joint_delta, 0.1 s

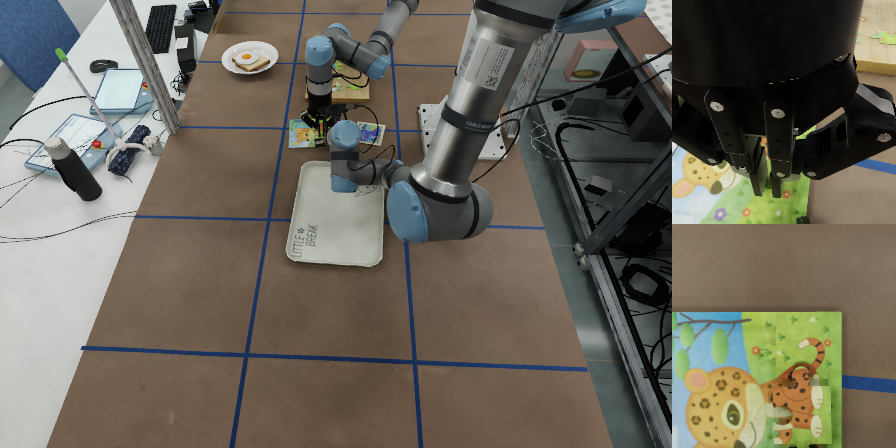R joints 27 -31 66 -83 107 156, 465 44 32, 0 -1 -100, -100 -8 0, 11. L joints -27 -120 -70 -169 -106 -10, 432 75 19, 18 -68 -72, -97 -25 -1, 0. Camera 375 1115 984, 3 -59 -81, -100 -3 -1

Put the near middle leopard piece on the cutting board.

R500498502499500500489 L500501500504499500500
